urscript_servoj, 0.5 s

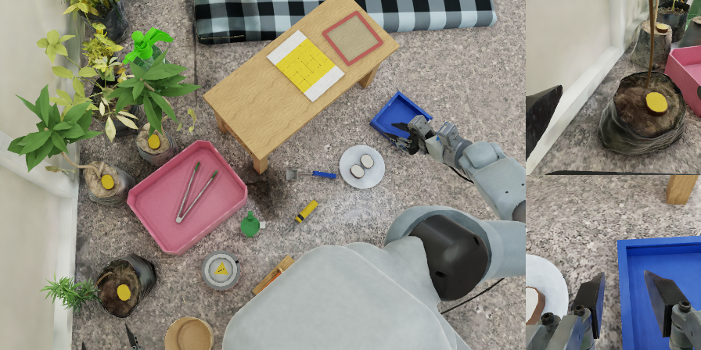R joints -101 47 38 61 40 16 -30, 233 -574 56, 74 9 -66, 12 -99 0, 35. L joints 111 -76 -50 -96 -20 -22 32, 291 325 206, 92 -27 -28, -28 -96 1, 101. Camera 96 18 1436, 19 -16 -97, -65 -76 0
servoj([-1.7638, 0.8119, 0.6639, 1.0658, 0.6908, 0.2879, -0.5288]) # right
rq_move(168) # right
servoj([1.9359, -1.3182, -0.8728, -1.6831, -0.3450, -0.3816, 0.5581]) # left
rq_move(0) # left

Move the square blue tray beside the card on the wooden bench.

servoj([-1.6738, 0.8394, 0.6146, 0.9540, 0.6627, 0.3280, -0.5546]) # right
rq_move(169) # right
